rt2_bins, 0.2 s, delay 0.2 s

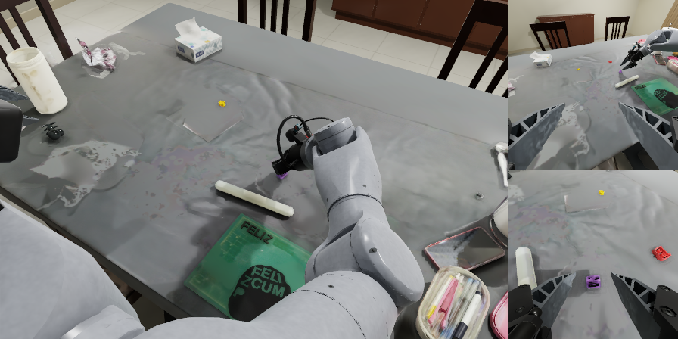R 584 -8 59, 29 57 -77, 90 -45 0, 54. L 254 398 311, 75 -31 -59, -40 -92 -2, 83. Camera 26 -221 714, 58 31 -76, 48 -88 0

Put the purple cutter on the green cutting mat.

0 128 128 113 128 128 128 99 128 128 128 128 128 128 0
